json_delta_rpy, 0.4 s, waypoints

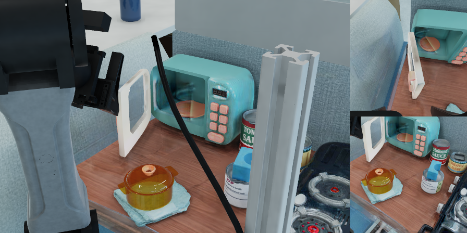R 272 215 137, 79 15 -60, 20 -98 2, 74. Camera -224 -315 511, 71 51 -48, 58 -81 0

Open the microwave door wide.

{"arm": {"position": {"x": 0.1, "y": -1.8, "z": 9.8}, "rotation": {"roll": 1.2, "pitch": -1.1, "yaw": -0.2}}}
